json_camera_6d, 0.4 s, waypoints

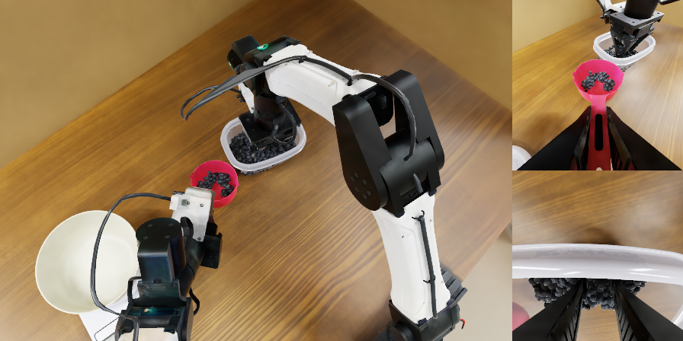R 27 -58 812, 1 42 91, 91 -39 17, 28. L -92 79 694, 17 -49 85, 98 18 -9, 19. Camera 745, 0 -43 -90
{"right": {"position": [0.027, -0.058, 0.812], "rotation": [-0.424, -0.820, 0.385, 0.906, -0.388, 0.172], "gripper": 0.028}, "left": {"position": [-0.092, 0.079, 0.694], "rotation": [0.111, -0.852, -0.512, 0.979, 0.182, -0.090], "gripper": 0.019}}

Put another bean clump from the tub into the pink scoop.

{"right": {"position": [0.028, -0.049, 0.817], "rotation": [-0.421, -0.809, 0.411, 0.907, -0.381, 0.178], "gripper": 0.028}, "left": {"position": [-0.092, 0.079, 0.694], "rotation": [0.110, -0.852, -0.512, 0.980, 0.179, -0.087], "gripper": 0.000}}
